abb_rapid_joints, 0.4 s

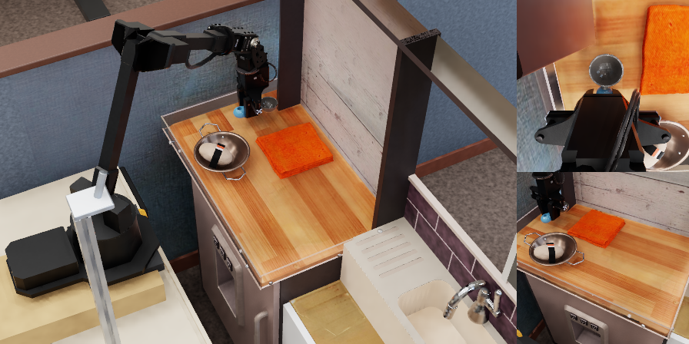R joints 29 26 2 1 58 33, 336 192 39, 0 1 -100, -6 -100 -1, 22. Camera -128 -867 1079, 29 63 -72, 91 -42 -1
MoveAbsJ [29.5,26.3,2.0,0.7,58.1,33.1], vmax, fine, tool0;
g_MoveTo 21.8;

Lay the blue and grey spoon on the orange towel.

MoveAbsJ [29.2,25.6,2.3,0.7,57.8,32.8], vmax, fine, tool0;
g_MoveTo 0.0;
